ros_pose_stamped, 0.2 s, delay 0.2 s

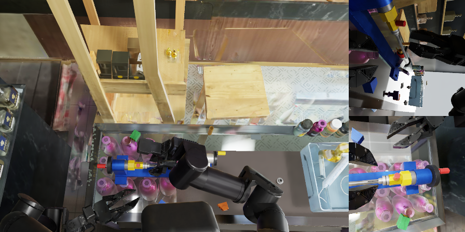R 345 78 138, -2 41 -91, 100 -7 -6, 38. L 241 146 72, 50 -85 -18, -86 -51 0, 28. Camera 52 12 1342, 39 -1 -92, 2 -100 2
right_pose: {position: {x: 0.3453, y: 0.0775, z: 0.1376}, orientation: {x: -0.720, y: -0.662, z: -0.131, w: 0.161}}
right_gripper: {position: 0.0383}
left_pose: {position: {x: 0.2408, y: 0.1465, z: 0.0719}, orientation: {x: 0.666, y: -0.379, z: 0.557, w: 0.319}}
left_gripper: {position: 0.0275}

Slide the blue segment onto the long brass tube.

right_pose: {position: {x: 0.3024, y: 0.0592, z: 0.1276}, orientation: {x: -0.755, y: -0.608, z: -0.186, w: 0.158}}
right_gripper: {position: 0.0449}
left_pose: {position: {x: 0.2405, y: 0.1463, z: 0.0719}, orientation: {x: 0.666, y: -0.379, z: 0.557, w: 0.319}}
